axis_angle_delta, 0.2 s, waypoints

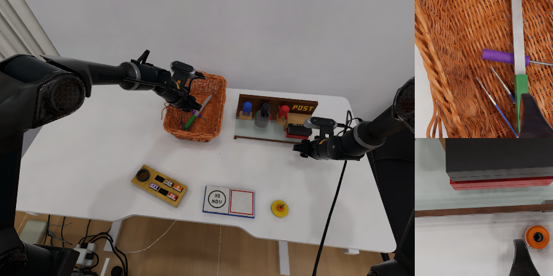R 414 -335 39, 50 0 -87, -1 -100 0, 36. L 500 84 119, 45 -21 -87, -42 -91 0, 25. Camera -1 -35 681, 55 6 -83, 10 -99 0

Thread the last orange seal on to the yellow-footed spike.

right position: 0.3 0.0 -0.7; rotation: -0.31 -0.91 0.29 0.4; gripper: 3.6
left gripper: 2.5
